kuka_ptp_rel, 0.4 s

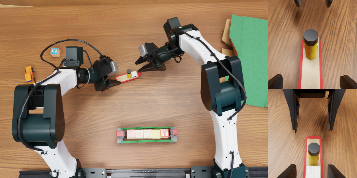R joints 16 139 109 -59 -63 -91, 406 21 88, -23 85 -47, 96 27 2, 30. L joints 0 113 59 -14 51 63, 378 114 59, 23 -78 -58, -96 -28 -1, 58. Camera 37 37 882, 33 1 -94, -2 -100 -1

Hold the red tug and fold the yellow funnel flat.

R: PTP_REL {A1 1.27, A2 1.10, A3 -0.96, A4 3.86, A5 0.37, A6 2.72}
R: GRIP(5.0)
L: PTP_REL {A1 0.15, A2 3.89, A3 -1.40, A4 5.65, A5 -0.29, A6 -0.22}
L: GRIP(58.7)
